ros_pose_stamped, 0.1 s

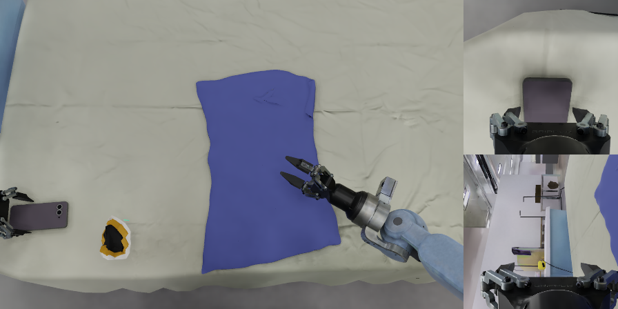R 484 -133 207, 54 84 0, 0 0 -100, 103. L 429 510 7, 2 -38 -93, 100 6 0, 82. Camera 169 -9 1122, 35 -1 -94, -3 -100 0
right_pose: {position: {x: 0.4838, y: -0.1333, z: 0.2068}, orientation: {x: -0.678, y: 0.196, z: -0.198, w: 0.680}}
right_gripper: {position: 0.1028}
left_pose: {position: {x: 0.4292, y: 0.5101, z: 0.0068}, orientation: {x: 0.673, y: 0.714, z: -0.132, w: 0.141}}
left_gripper: {position: 0.0823}

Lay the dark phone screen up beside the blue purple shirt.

right_pose: {position: {x: 0.4840, y: -0.1336, z: 0.2067}, orientation: {x: -0.677, y: 0.197, z: -0.198, w: 0.681}}
right_gripper: {position: 0.1034}
left_pose: {position: {x: 0.4283, y: 0.5112, z: 0.0073}, orientation: {x: 0.672, y: 0.715, z: -0.133, w: 0.142}}
left_gripper: {position: 0.0412}
